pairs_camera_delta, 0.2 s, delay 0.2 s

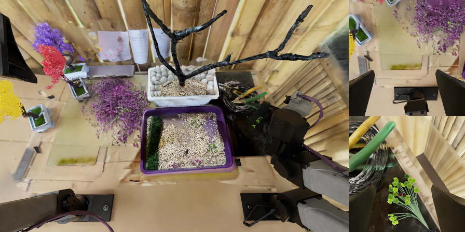R 343 5 549, 42 -57 71, 88 44 -17, 79. L -347 -84 309, 0 -6 100, 100 0 0, 87. Camera 547, -1 -42 -91

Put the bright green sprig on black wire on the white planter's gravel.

R: position x=+0 y=+3 z=+9 rotation rx=-4.5 ry=-1.2 rz=-6.2 grip=+1 | L: position x=+0 y=+0 z=+0
